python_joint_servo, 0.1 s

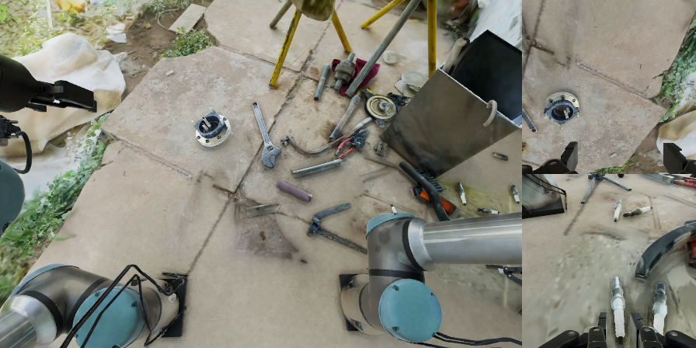R joints -9 -61 103 -88 -83 7, 103 -704 24, 22 67 -71, 95 -31 0, 28. L joints 73 -126 113 -102 -83 -15, 371 365 408, 44 0 -90, 1 100 0, 88. Camera 60 21 782, 41 -4 -91, -2 -100 3
right.servo_j([-0.160, -1.061, 1.805, -1.531, -1.456, 0.117])
right.gripper.move(0.028)
left.servo_j([1.266, -2.193, 1.967, -1.781, -1.442, -0.262])
left.gripper.move(0.088)

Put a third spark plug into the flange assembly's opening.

right.servo_j([-0.156, -1.066, 1.833, -1.558, -1.454, 0.121])
